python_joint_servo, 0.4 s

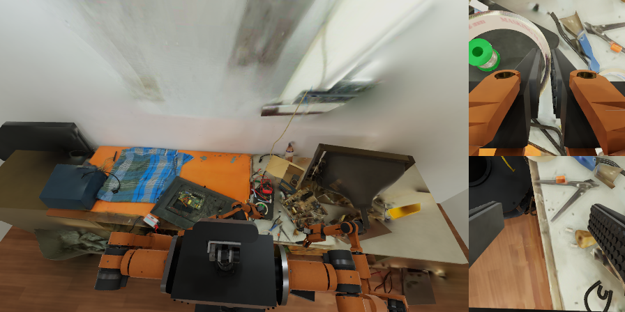R joints 94 -45 -84 -106 73 97 -63, 269 -379 136, 11 45 -89, 97 -23 0, 67. L joints -102 -112 156 -80 -2 71 -2, 400 -184 117, 22 -53 -82, -92 -39 1, 7. Camera -111 -28 1351, 62 4 -78, 6 -100 0
right.servo_j([1.634, -0.784, -1.469, -1.847, 1.275, 1.695, -1.103])
right.gripper.move(0.067)
left.servo_j([-1.786, -1.962, 2.727, -1.403, -0.032, 1.236, -0.032])
left.gripper.move(0.007)

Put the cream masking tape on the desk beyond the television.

right.gripper.move(0.068)
left.servo_j([-1.823, -1.799, 2.594, -1.558, -0.118, 1.268, 0.014])
left.gripper.move(0.000)
